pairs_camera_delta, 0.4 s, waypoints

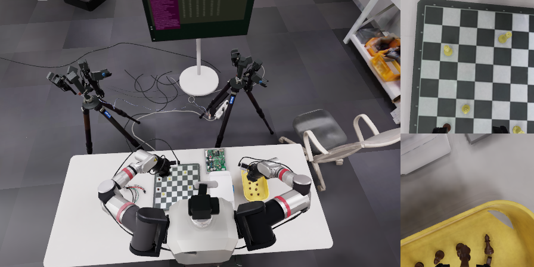R 332 276 1408, -24 39 89, 39 -80 45, 17. L -202 238 1359, 40 43 81, 13 85 -51, 29. Camera 1497, -1 -48 -88

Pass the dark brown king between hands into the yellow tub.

R: position x=+9 y=+24 z=+62 rotation rx=-1.3 ry=+4.7 rz=-1.6 grip=-17 | L: position x=-53 y=+5 z=+62 rotation rx=-1.5 ry=-20.4 rz=+7.9 grip=+1
